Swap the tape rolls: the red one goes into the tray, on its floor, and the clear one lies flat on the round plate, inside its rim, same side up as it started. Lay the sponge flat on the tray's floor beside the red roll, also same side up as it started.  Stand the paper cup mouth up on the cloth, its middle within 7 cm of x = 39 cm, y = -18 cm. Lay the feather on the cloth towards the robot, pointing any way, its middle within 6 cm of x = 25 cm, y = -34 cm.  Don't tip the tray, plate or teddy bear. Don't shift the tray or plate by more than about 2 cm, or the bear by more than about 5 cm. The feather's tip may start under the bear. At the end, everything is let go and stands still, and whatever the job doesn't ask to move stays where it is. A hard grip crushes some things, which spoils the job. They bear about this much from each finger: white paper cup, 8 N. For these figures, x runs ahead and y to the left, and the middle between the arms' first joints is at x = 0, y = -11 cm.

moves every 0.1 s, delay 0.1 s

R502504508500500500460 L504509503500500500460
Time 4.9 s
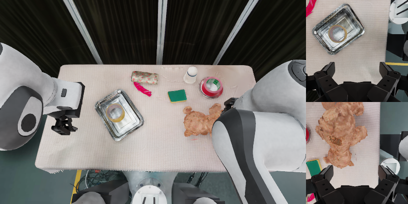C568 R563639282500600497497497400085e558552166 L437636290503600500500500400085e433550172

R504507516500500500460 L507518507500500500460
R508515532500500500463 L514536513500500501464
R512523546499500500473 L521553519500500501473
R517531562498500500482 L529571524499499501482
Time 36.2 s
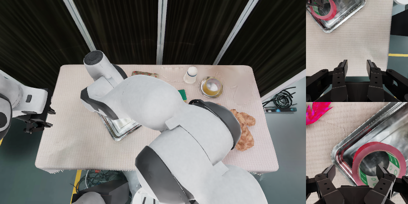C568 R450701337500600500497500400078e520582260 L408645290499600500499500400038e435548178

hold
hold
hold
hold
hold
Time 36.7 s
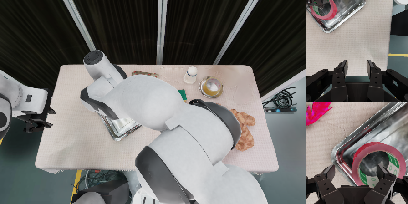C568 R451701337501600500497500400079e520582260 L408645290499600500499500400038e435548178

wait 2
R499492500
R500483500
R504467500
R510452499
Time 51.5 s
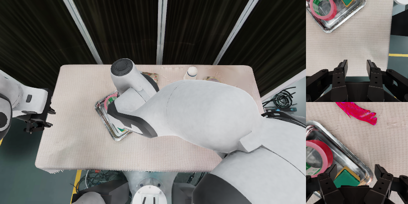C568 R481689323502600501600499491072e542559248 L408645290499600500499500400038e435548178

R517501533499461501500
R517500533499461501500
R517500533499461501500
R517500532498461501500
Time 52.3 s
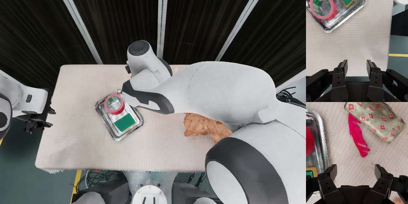C568 R493690341502600501580497560072e549565257 L408645290499600500499500400038e435548178

R510517524498472502500
R505519516498481502500
R500519510498488502500
R497513507499492502500
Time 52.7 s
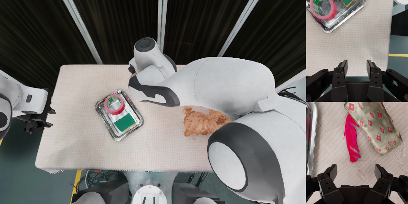C568 R497695346502600500566498575072e552569262 L408645290499600500499500400038e435548178

R496506505500495502500
R496500506500496502500
R497498506501496502500
R497497505501496502500
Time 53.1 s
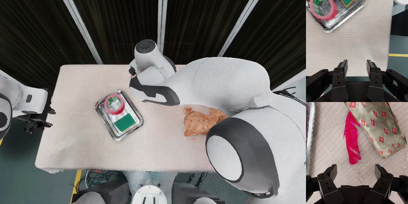C568 R496697346502600500565499576072e552571264 L408645290499600500499500400038e435548178

R497498504500497502500
R498499504
R499500503
hold
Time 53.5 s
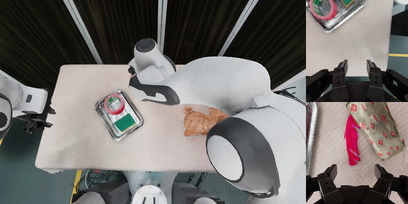C568 R496696347501600500563499578072e552571264 L408645290499600500499500400038e435548178

hold
hold
hold
hold
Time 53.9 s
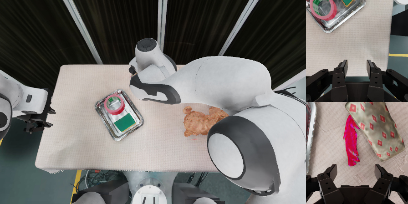C568 R496697347501600500562500578072e553572264 L408645290499600500499500400038e435548178

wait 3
R498505500500500500480
R496511500500500500480
R496511500500500500484
R496514501501501500493
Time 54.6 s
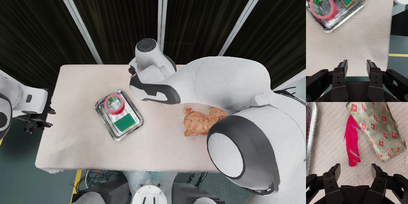C568 R495698347500600499562501578052e553572265 L408645290499600500499500400038e435548178

R496514502
R497513502
R498513503
R500511504
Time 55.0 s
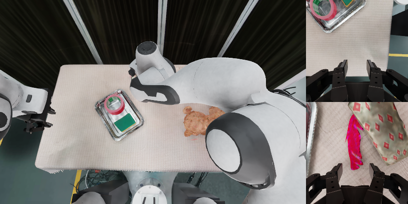C568 R494701346498600499562502578052e552574266 L408645290499600500499500400038e435548178

R500511504502501497500
R501511504502501497500
R501510504502501497500
R501507504502501498500
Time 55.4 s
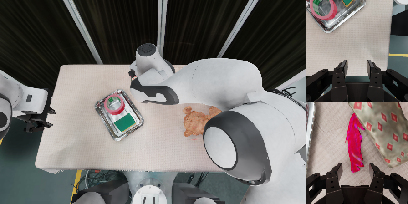C568 R494704346498600498562502578052e552576267 L408645290499600500499500400038e435548178

R501505505502501498500
R502503505503501497500
R502502505503501497500
R502502504502501497500
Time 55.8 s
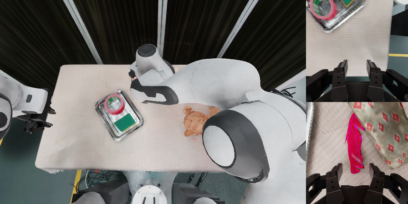C568 R494705347499600499562502578052e552576268 L408645290499600500499500400038e435548178

R501502502
hold
hold
hold
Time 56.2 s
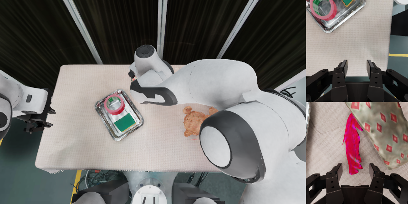C568 R494705347501600500563500578052e551576268 L408645290499600500499500400038e435548178

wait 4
R499502501
R498505503
R498505503
R498507503
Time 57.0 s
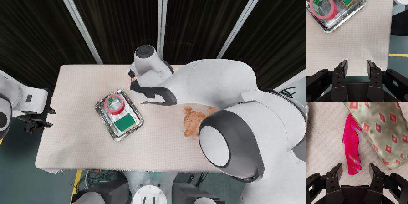C568 R494706348501600500563500578052e551577268 L408645290499600500499500400038e435548178

R499507503
R499507502
R499506502
R499506501
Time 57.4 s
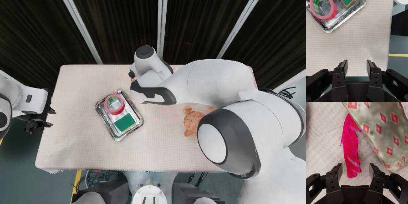C568 R494708348501600499563500578052e550579269 L408645290499600500499500400038e435548178

R499506501
R499506501
R499506501
R499506501
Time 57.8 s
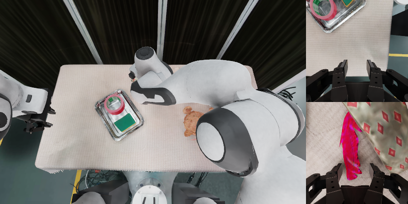C568 R494710348501600499563500578052e550579270 L408645290499600500499500400038e435548178

R499506501
R499508501
R499510501
R500500500
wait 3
R500499500500500501463
R500498500501499501463
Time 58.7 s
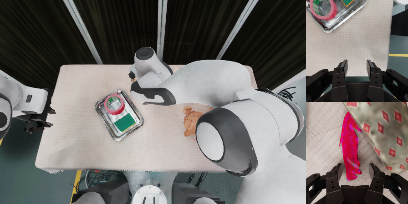C568 R494710348501600499563500578049e550580270 L408645290499600500499500400038e435548178

R500499500501499501466
R500501498500499501476
R502501498500500501484
R502501498500499501487
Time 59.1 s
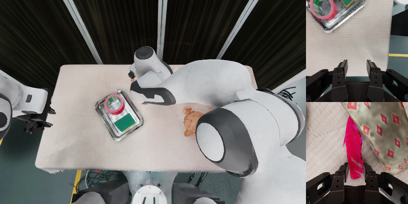C568 R494709348501600500563499578029e550579270 L408645290499600500499500400038e435548178

R502501497500499501487
R502501497500499501487
R502501497
R502501497
R502501497
R502501497
R502501497
R504497490
R506494483
R509493471
R512493461
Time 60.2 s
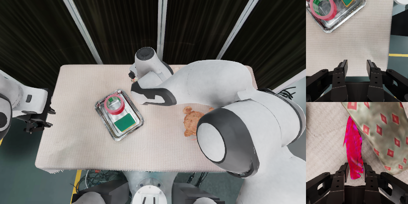C568 R494709347500600501563499578028e551578269 L408645290499600500499500400038e435548178

R514492453
R515492450
R515479449499507499490
R515465449499513498490
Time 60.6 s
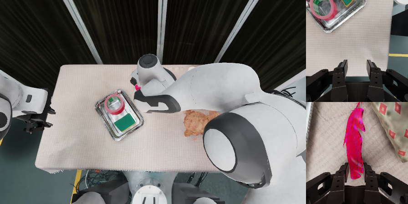C568 R496709339499600500562500579028e552573265 L408645290499600500499500400038e435548178

R514442451500523498490
R513422452500530497490
R515416452500535496490
R519418450500537494490
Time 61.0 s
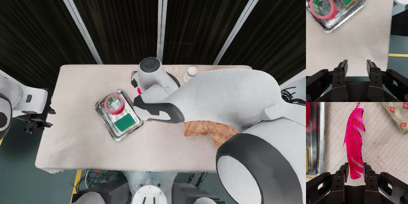C568 R498693327499600500580501560028e553560251 L408645290499600500499500400038e435548178

R523434448499538494490
R525449447499539494490
R527466447498539495490
R527476448498540495490
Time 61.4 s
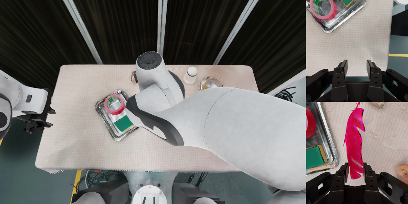C568 R501678318502600500595498532028e551550234 L408645290499600500499500400038e435548178

R526484449498540495490
R525488450499540495490
R524490450499540495490
R523492450499540496490
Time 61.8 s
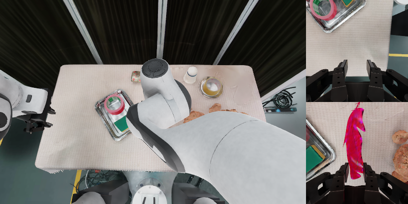C568 R508674307505600497600495493027e550546221 L408645290499600500499500400038e435548178

R523492450499539496490
R523492451499539496490
R523492451499539495490
R522492451499540495490
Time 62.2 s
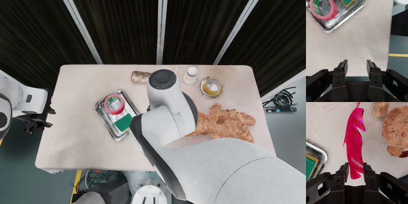C568 R514673295506600494587492452027e549544208 L408645290499600500499500400038e435548178

R522492452500540495490
R522493452500540496490
R522493452500539496490
R522494451500539496490
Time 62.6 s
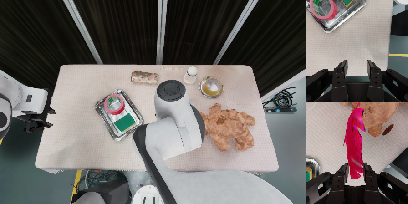C568 R519673285506599491566489426027e548544197 L408645290499600500499500400038e435548178

R522497451500539495490
R522501451500539495490
R522516457500537496490
R522530462500534497490
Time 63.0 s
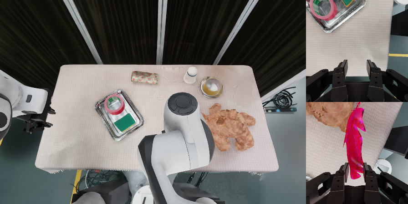C568 R525673274506599488533487407027e547546186 L408645290499600500499500400038e435548178

R520546471500524498490
R518556480500515498490
R516563486500508499490
R513566488498505500490
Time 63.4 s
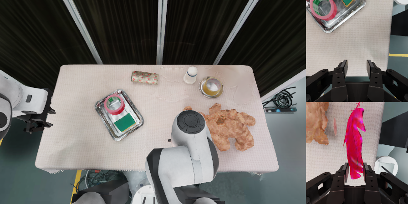C568 R531684268506599489512489401027e546546187 L408645290499600500499500400038e435548178

R508561489497504501490
R505555489496503502490
R500543491496503502490
R497534491497503502490
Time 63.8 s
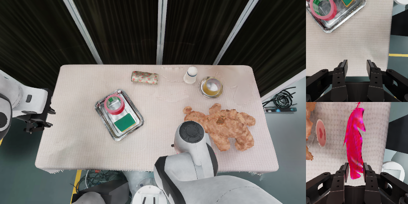C568 R536702266507599489510489401027e548545209 L408645290499600500499500400038e435548178

R495521493497503502490
R495512495498503502490
R496505497
R497501499
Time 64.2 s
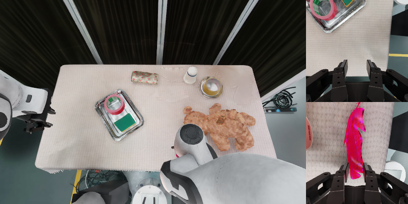C568 R535707264505599488509487401027e551546221 L408645290499600500499500400038e435548178

R499500500
hold
hold
hold
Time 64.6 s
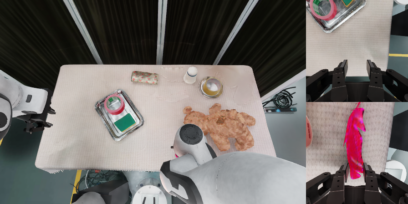C568 R535707264505599488508488401027e552546221 L408645290499600500499500400038e435548178

hold
hold
hold
hold
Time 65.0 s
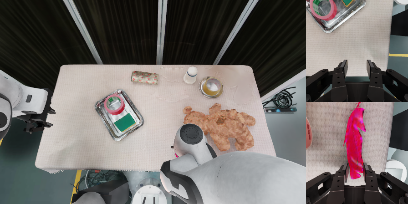C568 R535707264505599488508487401027e552546221 L408645290499600500499500400038e435548178

R500500499499499500540
R500500499499499500540
R500500500499499500540
R500500500500499500539
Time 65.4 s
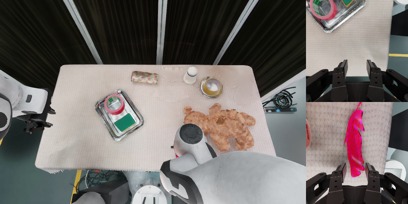C568 R535707264505599487508486401046e552546221 L408645290499600500499500400038e435548178

R500500500500499500530
R500500500500500500521
R500500500500500500512
hold
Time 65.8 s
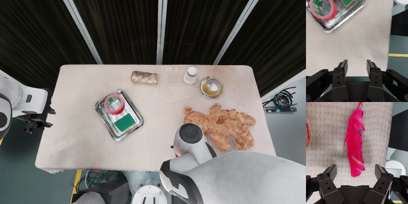C568 R535707264505599487508486401076e552546222 L408645290499600500499500400038e435548178

hold
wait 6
R499490501
R499480503
R498459506
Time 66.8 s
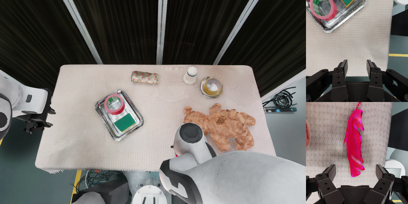C568 R535706264504599485507484401076e550545217 L408645290499600500499500400038e435548178

R498441510502498499500
R502422515505497498500
R507411519506497498500
R514423538507497499500
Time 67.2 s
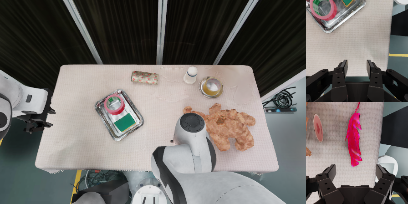C568 R534690267505598482507482402076e546545200 L408645290499600500499500400038e435548178

R518441556508497501500
R520466572506497502500
R521486582503497503500
R519499588501497504500
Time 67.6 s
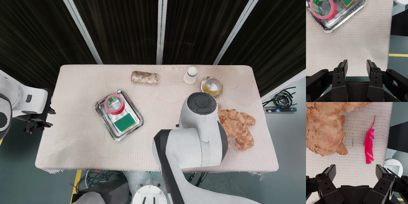C568 R538674282507599491509491401076e544546190 L408645290499600500499500400038e435548178

R514507594500496505500
R511510597500496506500
R509511599501497506500
R508510600502498506500
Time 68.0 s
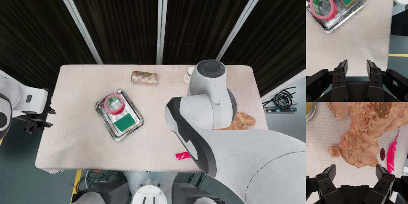C568 R546673310507600493515492401076e553545216 L408645290499600500499500400038e435548178

R508509601503499505500
R508507601502499505500
R508506600502499504500
R508506598501498504500
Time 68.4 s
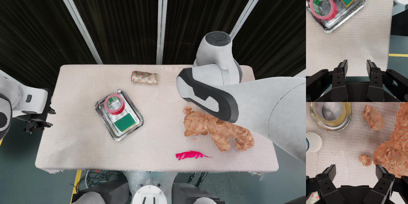C568 R551674338503600497518496402076e564552238 L408645290499600500499500400038e435548178

R507506597502498503500
R504509586501498502500
R502512577501497502500
R497516554501497502500
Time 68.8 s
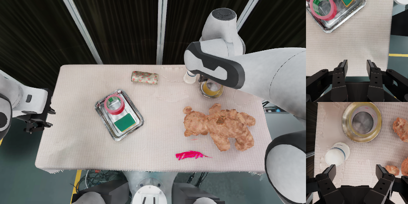C568 R556675359502600499518498402076e571561252 L408645290499600500499500400038e435548178

R494518537500497501500
R493513521
R492505513
R492498509
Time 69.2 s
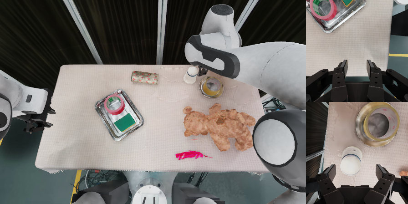C568 R556682369500600498518498402076e573570261 L408645290499600500499500400038e435548178

R493494508
R493493507
R494495505
R496498503
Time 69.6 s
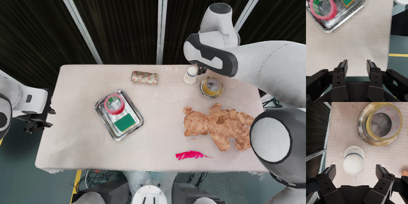C568 R555680371501600499520499402076e572571262 L408645290499600500499500400038e435548178

hold
hold
hold
hold
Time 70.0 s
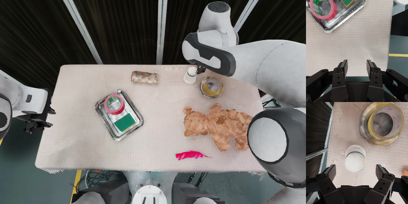C568 R555680371501600499521499402076e571571263 L408645290499600500499500400038e435548178

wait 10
R497509500
R496518501501500501500
R496518501
R497521502
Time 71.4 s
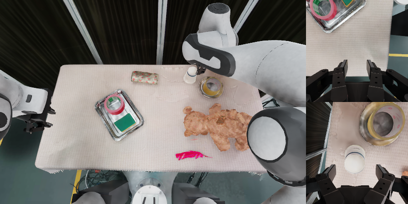C568 R554683371500600498520498402076e572572263 L408645290499600500499500400038e435548178

R498521501
R499519502
R500517502
R502514502
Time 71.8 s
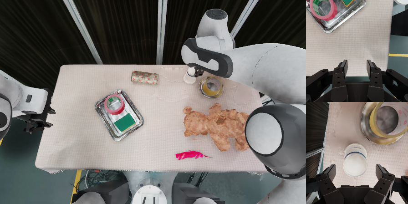C568 R553688371498600498520498402076e572574265 L408645290499600500499500400038e435548178

R502512502
R503511502502500498500
R503511502502500498500
R503512502502500497500
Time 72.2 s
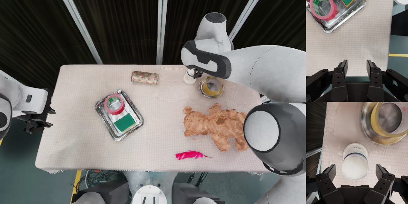C568 R553691371497600498520498402076e572576266 L408645290499600500499500400038e435548178

R503509502502500497500
R503507502502500497500
R503504502502500497500
R504502502502500497500
